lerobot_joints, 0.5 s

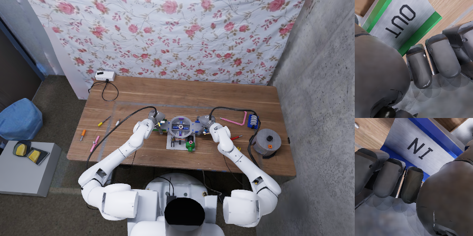R joints -38 -48 -37 -122 -47 -26 48, 536 -118 91, -1 -1 -100, -100 1 1, 91, tips -73 -112 227, -71 -225 227, -21 -142 134, -1 -145 130, 17 -145 120. L joints 38 47 37 -121 55 23 -47, 533 142 97, 0 21 -98, 100 -2 -1, 91, tips -91 116 214, -92 227 211, -35 150 115, -15 151 116, 7 157 113. Camera -93 26 1264, 51 0 -86, 5 -100 2
{"right_j1.pos": -38.0, "right_j2.pos": -47.8, "right_j3.pos": -37.5, "right_j4.pos": -122.4, "right_j5.pos": -47.4, "right_j6.pos": -26.4, "right_j7.pos": 48.0, "right_grip.pos": 97, "right_thumb_x.pos": -72.8, "right_thumb_y.pos": -112.3, "right_thumb_z.pos": 227.0, "right_index_x.pos": -71.4, "right_index_y.pos": -225.0, "right_index_z.pos": 227.4, "right_middle_x.pos": -20.6, "right_middle_y.pos": -141.8, "right_middle_z.pos": 133.6, "right_ring_x.pos": -0.8, "right_ring_y.pos": -144.8, "right_ring_z.pos": 130.1, "right_little_x.pos": 17.3, "right_little_y.pos": -145.5, "right_little_z.pos": 119.6, "left_j1.pos": 38.5, "left_j2.pos": 46.5, "left_j3.pos": 36.8, "left_j4.pos": -121.4, "left_j5.pos": 55.2, "left_j6.pos": 23.2, "left_j7.pos": -46.9, "left_grip.pos": 96, "left_thumb_x.pos": -90.7, "left_thumb_y.pos": 116.1, "left_thumb_z.pos": 213.9, "left_index_x.pos": -91.8, "left_index_y.pos": 226.9, "left_index_z.pos": 211.5, "left_middle_x.pos": -35.4, "left_middle_y.pos": 149.6, "left_middle_z.pos": 114.9, "left_ring_x.pos": -15.4, "left_ring_y.pos": 151.2, "left_ring_z.pos": 115.5, "left_little_x.pos": 7.4, "left_little_y.pos": 157.2, "left_little_z.pos": 113.1}

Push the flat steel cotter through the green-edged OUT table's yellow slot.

{"right_j1.pos": -34.4, "right_j2.pos": -48.8, "right_j3.pos": -34.5, "right_j4.pos": -127.9, "right_j5.pos": -45.9, "right_j6.pos": -28.4, "right_j7.pos": 55.9, "right_grip.pos": 100, "right_thumb_x.pos": -72.7, "right_thumb_y.pos": -112.6, "right_thumb_z.pos": 227.1, "right_index_x.pos": -71.3, "right_index_y.pos": -224.7, "right_index_z.pos": 227.6, "right_middle_x.pos": -20.6, "right_middle_y.pos": -141.8, "right_middle_z.pos": 133.6, "right_ring_x.pos": -0.9, "right_ring_y.pos": -144.9, "right_ring_z.pos": 130.0, "right_little_x.pos": 17.3, "right_little_y.pos": -145.5, "right_little_z.pos": 119.5, "left_j1.pos": 40.5, "left_j2.pos": 50.0, "left_j3.pos": 29.9, "left_j4.pos": -125.6, "left_j5.pos": 50.6, "left_j6.pos": 26.4, "left_j7.pos": -49.3, "left_grip.pos": 27, "left_thumb_x.pos": -78.2, "left_thumb_y.pos": 145.6, "left_thumb_z.pos": 215.9, "left_index_x.pos": -78.2, "left_index_y.pos": 192.1, "left_index_z.pos": 216.6, "left_middle_x.pos": -35.4, "left_middle_y.pos": 149.6, "left_middle_z.pos": 114.9, "left_ring_x.pos": -15.4, "left_ring_y.pos": 151.2, "left_ring_z.pos": 115.5, "left_little_x.pos": 7.4, "left_little_y.pos": 157.2, "left_little_z.pos": 113.0}
